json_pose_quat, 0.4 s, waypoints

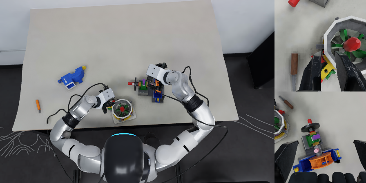R 353 -102 242, 43 52 -74, 89 -37 26, 81. L 286 85 84, 26 -58 -77, -91 -41 1, 17. Camera -10 -36 1051, 34 0 -94, -1 -100 -1
{"right": {"position": [0.353, -0.102, 0.242], "rotation": [0.087, -0.750, -0.554, -0.350], "gripper": 0.081}, "left": {"position": [0.286, 0.085, 0.084], "rotation": [0.186, 0.791, -0.509, 0.283], "gripper": 0.017}}

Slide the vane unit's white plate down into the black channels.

{"right": {"gripper": 0.082}, "left": {"position": [0.296, 0.066, 0.061], "rotation": [0.184, 0.791, -0.508, 0.286]}}
